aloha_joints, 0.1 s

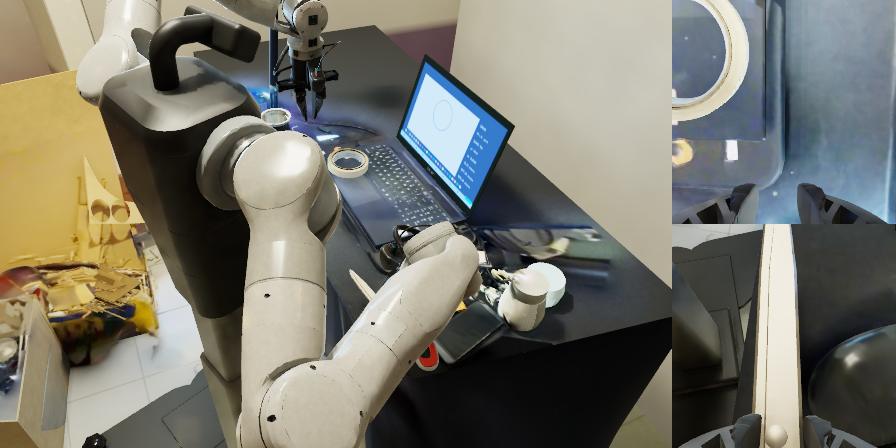R joints -157 -48 139 -141 1 19 74, 155 -261 86, 12 45 -89, 97 -26 0, 20. L joints 143 49 -129 -95 -32 11 -65, 435 228 166, 0 0 -100, -92 39 0, 17. Camera -342 -614 853, 53 51 -68, 69 -72 0
[2.493, 0.857, -2.248, -1.650, -0.557, 0.197, -1.127, 0.21, -2.747, -0.833, 2.428, -2.457, 0.015, 0.336, 1.293, 0.25]

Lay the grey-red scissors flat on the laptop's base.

[2.489, 0.858, -2.250, -1.645, -0.556, 0.195, -1.126, 0.22, -2.743, -0.753, 2.426, -2.418, 0.086, 0.348, 1.238, 0.00]
